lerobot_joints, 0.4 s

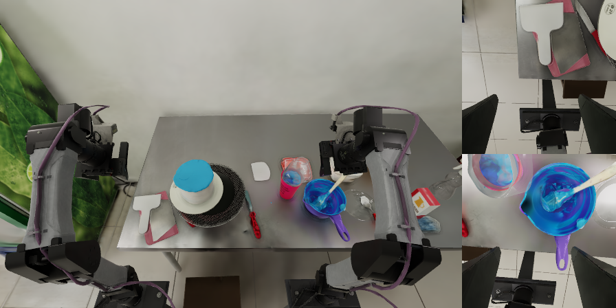R joints -10 84 99 -77 -8 -11, 298 -344 283, 48 5 -88, 7 -100 -2, 76. L joints 11 87 110 -88 4 9, 274 355 307, 42 1 -91, 1 -100 0, 87. Camera -122 -12 867, 65 0 -76, -1 -100 0
{"right_j1.pos": -9.7, "right_j2.pos": 84.4, "right_j3.pos": 99.4, "right_j4.pos": -76.9, "right_j5.pos": -8.0, "right_j6.pos": -11.4, "right_grip.pos": 88, "left_j1.pos": 11.0, "left_j2.pos": 86.8, "left_j3.pos": 109.5, "left_j4.pos": -88.2, "left_j5.pos": 4.2, "left_j6.pos": 9.3, "left_grip.pos": 100}

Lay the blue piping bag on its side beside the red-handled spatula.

{"right_j1.pos": -5.0, "right_j2.pos": 79.8, "right_j3.pos": 83.7, "right_j4.pos": -57.8, "right_j5.pos": -17.5, "right_j6.pos": -19.3, "right_grip.pos": 72, "left_j1.pos": 11.0, "left_j2.pos": 86.8, "left_j3.pos": 109.5, "left_j4.pos": -88.2, "left_j5.pos": 4.2, "left_j6.pos": 9.3, "left_grip.pos": 100}
